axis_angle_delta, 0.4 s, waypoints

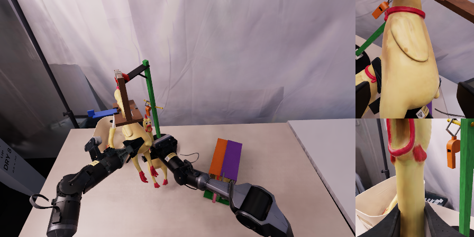R 434 161 260, 79 61 -9, 60 -79 -12, 19. L 318 205 376, 79 -52 -31, -14 -65 74, 98. Camera -63 51 894, 70 -1 -71, -3 -100 -2

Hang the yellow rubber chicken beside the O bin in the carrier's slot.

right position: 0.0 0.0 0.0; rotation: -0.90 0.44 0.07 0.1; gripper: 0.0
left position: 1.8 -0.7 -1.0; rotation: 0.60 -0.36 0.72 1.4; gripper: 10.0
